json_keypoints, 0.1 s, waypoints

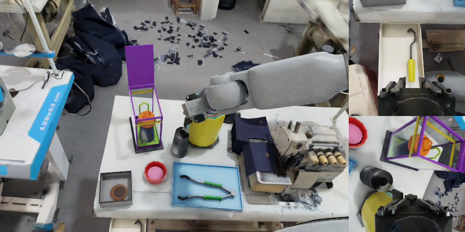R 585 73 153, 49 22 -84, 77 34 54, 0. L 143 250 -20, 30 -13 -94, -10 -99 10, 30. Camera 10 200 854, 62 -10 -78, -6 -99 8
{"right": {"points": [526.2, 46.2, 253.8, 577.8, 69.5, 147.5, 593.2, 76.2, 158.3]}, "left": {"points": [106.2, 265.6, 93.6, 140.2, 225.6, -17.2, 145.3, 274.9, -22.2]}}

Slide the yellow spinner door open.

{"right": {"points": [495.2, 32.4, 253.3, 546.9, 55.9, 147.1, 562.2, 62.7, 158.0]}, "left": {"points": [113.3, 263.6, 72.9, 147.7, 223.6, -37.8, 152.6, 273.6, -42.8]}}
